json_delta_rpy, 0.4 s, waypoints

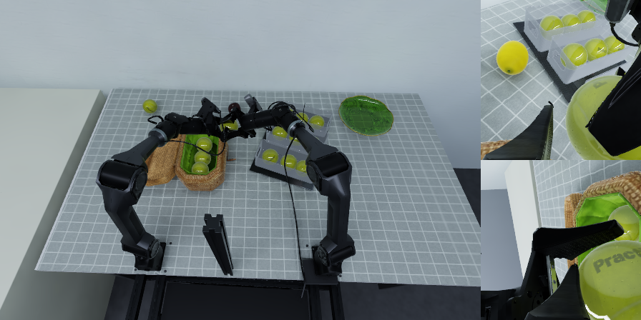R 423 50 199, 16 84 -52, -11 -50 -86, 61. L 418 46 202, 38 -77 -51, -78 -57 27, 91. Camera -166 -21 934, 52 2 -86, 3 -100 -1

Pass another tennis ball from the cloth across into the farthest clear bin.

{"right": {"position": {"x": 47.7, "y": -131.9, "z": -1.4}, "rotation": {"roll": -14.4, "pitch": -6.3, "yaw": -6.2}, "grip": 0.30}, "left": {"position": {"x": 18.6, "y": 123.2, "z": -3.0}, "rotation": {"roll": 2.2, "pitch": -1.6, "yaw": 6.3}, "grip": 0.92}}
